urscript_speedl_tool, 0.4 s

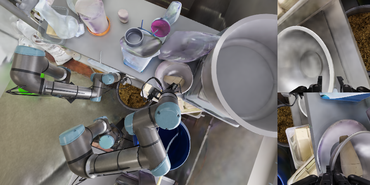R 160 620 65, 24 90 35, 51 -43 75, 4. L -124 1072 269, 32 89 34, -60 47 -65, 30. Camera 1187, 0 100 9, 100 0 0

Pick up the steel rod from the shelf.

speedl(in_tool([0.000, 0.000, 0.000, 0.00, 0.00, 0.00]), a=5) # right
rq_move(255) # right
speedl(in_tool([0.049, -0.012, -0.094, -0.03, 0.01, 0.31]), a=5) # left
rq_move(167) # left
